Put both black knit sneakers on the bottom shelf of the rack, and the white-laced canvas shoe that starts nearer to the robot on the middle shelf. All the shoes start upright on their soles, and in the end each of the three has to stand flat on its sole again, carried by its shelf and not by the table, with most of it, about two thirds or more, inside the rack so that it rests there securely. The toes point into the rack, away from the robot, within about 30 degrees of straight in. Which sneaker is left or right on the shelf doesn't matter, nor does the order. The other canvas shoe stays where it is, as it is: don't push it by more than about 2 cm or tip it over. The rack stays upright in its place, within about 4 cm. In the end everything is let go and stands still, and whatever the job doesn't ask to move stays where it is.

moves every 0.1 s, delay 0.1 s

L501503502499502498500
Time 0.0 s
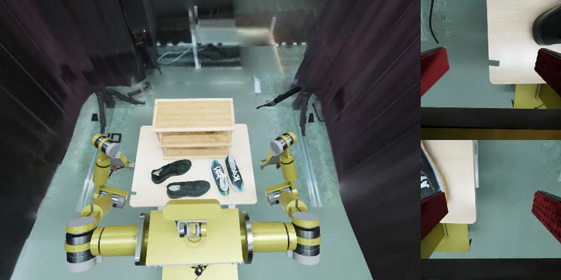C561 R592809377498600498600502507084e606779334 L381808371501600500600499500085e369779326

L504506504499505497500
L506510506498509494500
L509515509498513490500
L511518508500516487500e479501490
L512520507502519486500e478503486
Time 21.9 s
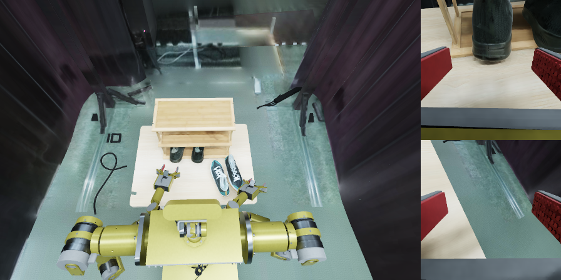C561 R580835364554559561584467458084e599804283 L443837391513550586599500485081e379805261

R469510465512483500500
R463512468510480502500 Le506500491
R457510472510477504500e530481453 Le507500491
R455509474508478506500e530482465
R454509476506479507500
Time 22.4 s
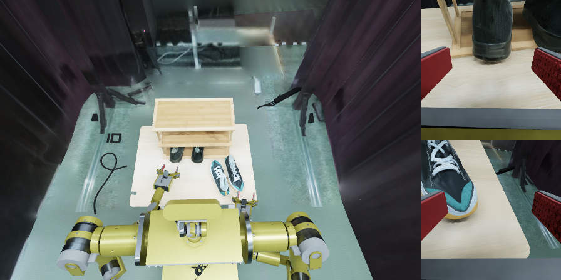C561 R559839349522543587597481485084e610799249 L443837391513550586599500485081e380805259

R455507481506480508500
R457505484505481509500e522491497
R464503488503484508500e516493497
R472504491502488506500
R481502495501492504500 Le504500494
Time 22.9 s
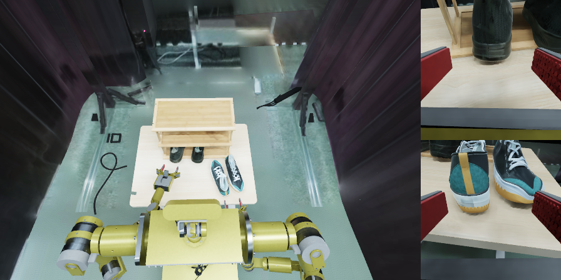C561 R537842340485536592598497517084e622794246 L443836391513550586599500485081e381805259

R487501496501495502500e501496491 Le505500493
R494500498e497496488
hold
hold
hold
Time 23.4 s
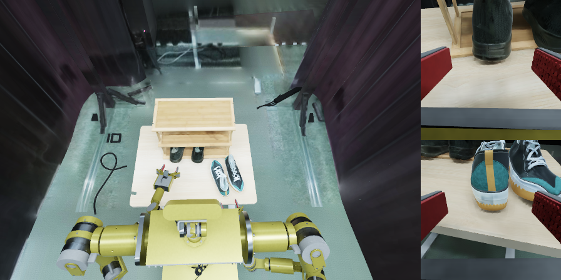C561 R532842338477534591597499525084e623793245 L443836391513550586599500485081e382804258

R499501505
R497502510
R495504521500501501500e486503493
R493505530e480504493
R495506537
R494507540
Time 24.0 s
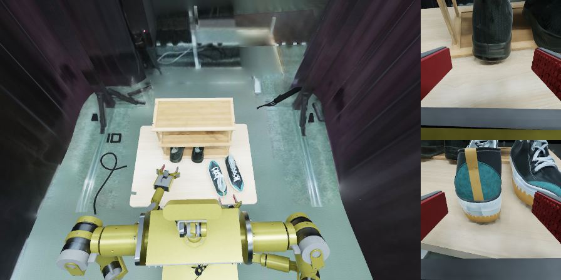C561 R529845348478534591597500524084e618795244 L443836391513550586599500485081e382804258

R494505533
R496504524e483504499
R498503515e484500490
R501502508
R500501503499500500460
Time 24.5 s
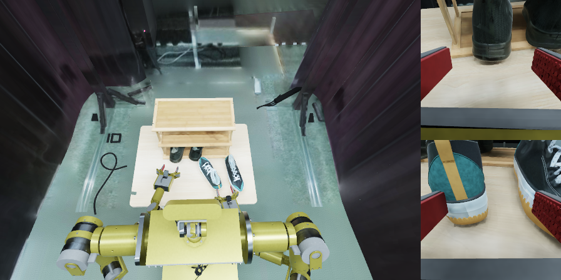C561 R526847361478533592597501523084e611798247 L443836391513550586599500485081e382804258

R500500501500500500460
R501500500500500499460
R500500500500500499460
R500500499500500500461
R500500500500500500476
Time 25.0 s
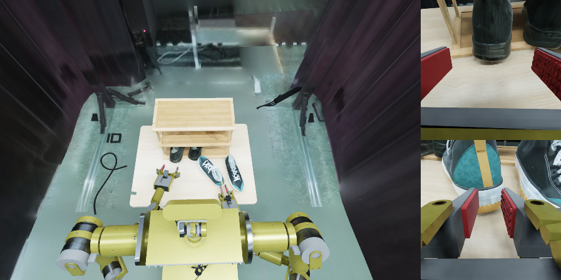C561 R526848361477534591597500524016e610798247 L443836391513550586599500485081e382804258

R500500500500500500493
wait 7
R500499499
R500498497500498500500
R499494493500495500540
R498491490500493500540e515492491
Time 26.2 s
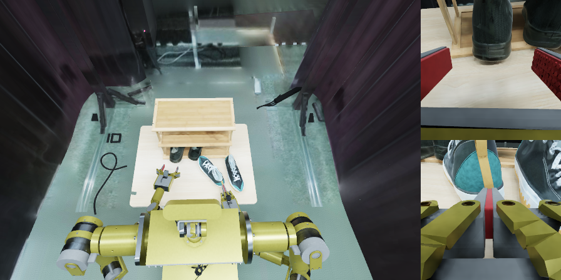C561 R526846361476534591597500525003e612797247 L443836391513550586599500485081e382804258

R498492489500492500540e516491490
R500492489500493499540
R500494492500495499540
R499497494500497500534
R500498497500499500519
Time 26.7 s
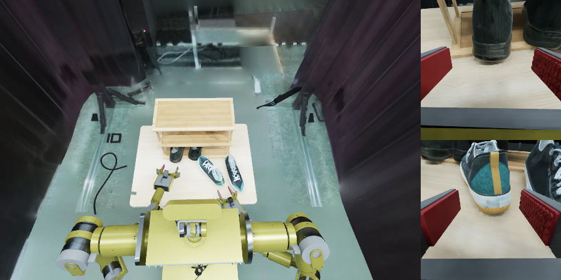C561 R525842356466534588593500537070e620794244 L443836391513550586599500485081e382804258

R500500499500500500508
hold
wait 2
R498501505500499500500
R497502509500498500500
R494504519500497500500
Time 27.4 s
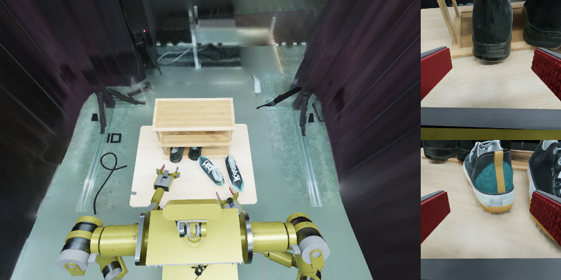C561 R524842356464534587592500538081e620794245 L443836391513550586599500485081e382804258

R490507527
R488507533
R487506535
R489505528
R492503521
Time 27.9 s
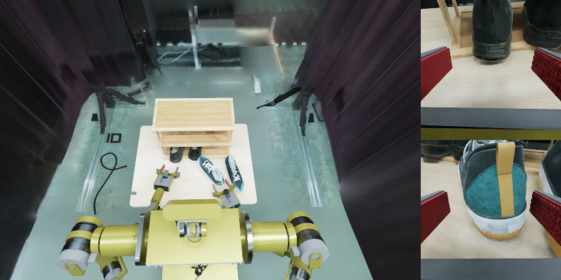C561 R518847370462535586591500541081e615799254 L443836391513550586599500485081e382804258

R495502513
R498500507
R499500503500500500460
R500500501500500500460
R500500500501500500460
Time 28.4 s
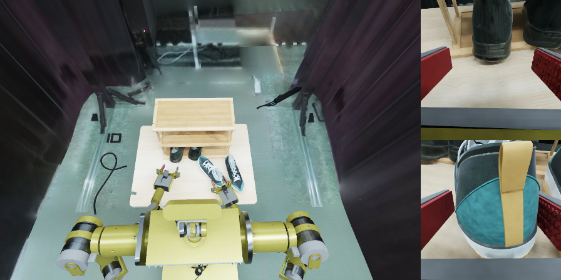C561 R516848375462535586591500541070e611801258 L443836391513550586599500485081e382804258

R500500500500500500460
R500500500500500500460
R500500500500500500460
R500501500500500500460
hold
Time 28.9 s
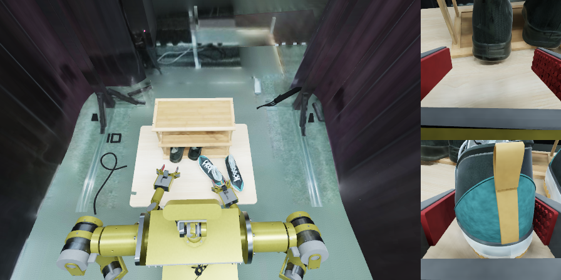C561 R516847375462534586591500541063e611801258 L443836391513550586599500485081e382804258

hold
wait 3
R500495500501499501490
R500491500
R502485497502502501490
R503479495503504502490
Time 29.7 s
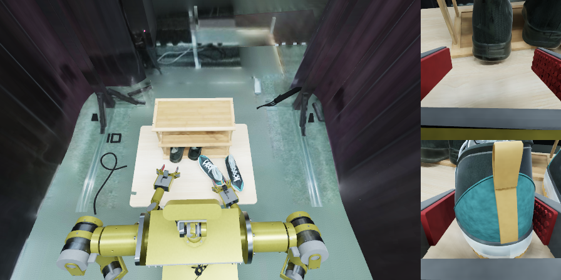C561 R517845375461533586591500541062e612801258 L443836391513550586599500485081e382804258

R503484493502503501490
R503490494501503500490
R501495497
hold
hold
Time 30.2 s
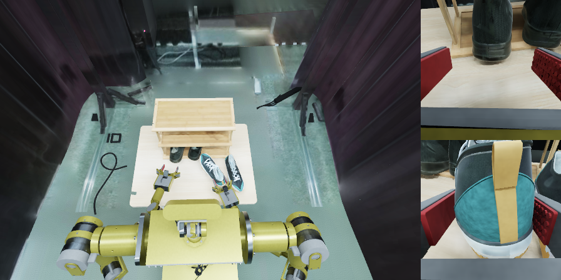C561 R518839373465530589593500537062e610800253 L443836391513550586599500485081e382804258

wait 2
R500494497500502500490
R501487493500504500490
R497474487500505501490
R493464482500507501490
R488454484502506502490
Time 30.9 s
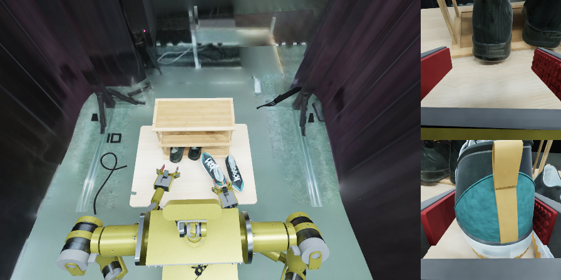C561 R517830369471530591595499531062e605799247 L443836391513550586599500485081e382804258

R482447486503504502490
R483447498504502502490e463491478
R484444511506501503490e464494487
R495459531504503502490
R501475547502503501490
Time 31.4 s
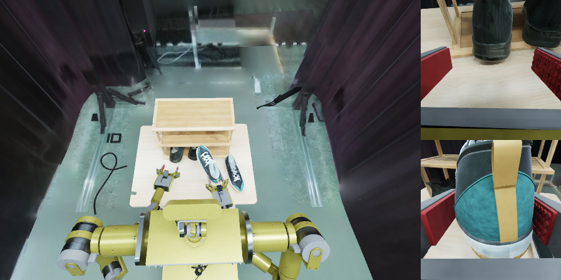C561 R509804368475523594597500526062e588796237 L443836391513550586599500485081e382804258

R506483554500504502490
R509488555499504502490
R510491554498503501490e488515557
R510490555497503500490e497516568
R507489555497503499490
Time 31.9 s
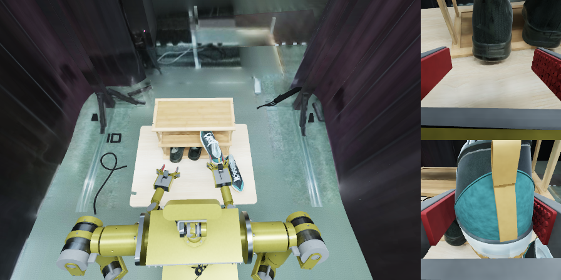C561 R512798397481525595598502519062e573801257 L443836391513550586599500485081e382804258

R507488556497504499490
R507496552496505500490e498499566
R506499551496505500490e506496569
R503508533497503498490
R500514516498502499490
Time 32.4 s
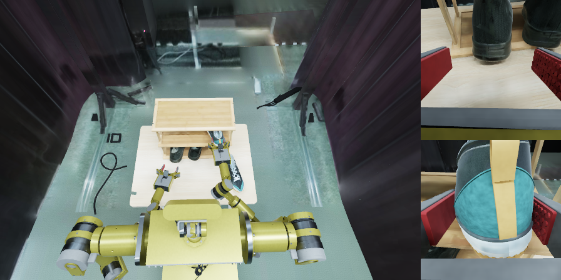C561 R515796424489532594599500511062e570802289 L443836391513550586599500485081e382804258

R499512506e517500520
R500506501499500500490e524500522
hold
hold
hold
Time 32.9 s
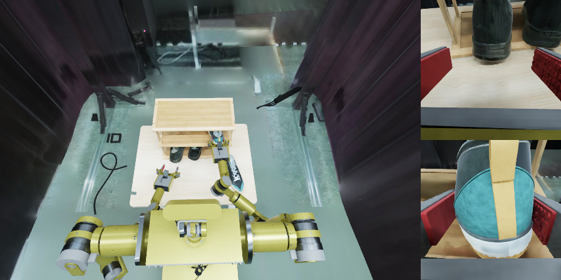C561 R514800427490534594599500510061e574801297 L443836391513550586599500485081e382804258

hold
R500501500500500500523
R500501500500500500523
R501500500500500500521
R500500500500500500510
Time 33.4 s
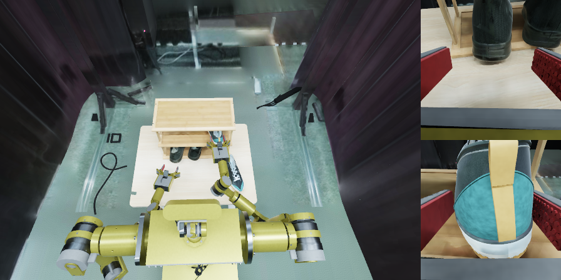C561 R515800427490534594599500510077e574801297 L443836391513550586599500485081e382804258

hold
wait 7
R500499496 L504500501500501500500
R501499492 L508500502500502500500
R501498482e511503497 L517499503501503500500
R501497474e513504493 L525499505501504500500
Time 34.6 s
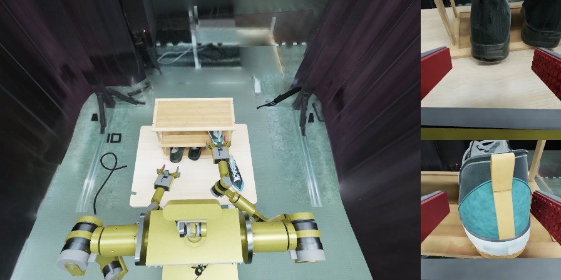C561 R515798424490533594599501510081e574802295 L445837391514550586599500484081e383805259

R502496467 L532499509500506499500
R502496460 L538498513500508499500
R502497460 L536498517501508500500
R502497462 L532497520501507500500e515500524
R501498469 L524498518500505500500e514499519
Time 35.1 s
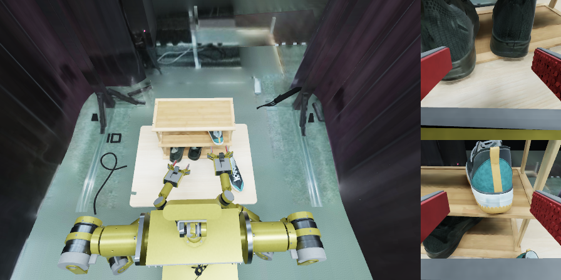C561 R517796405490533594599501510081e579804285 L463836398525549583596500471081e387806270

R501498475e495501471 L519498515500504500500
R501499483e492500473 L513498510
R500502489 L508499506501502500500
R500500495 L504500503
hold
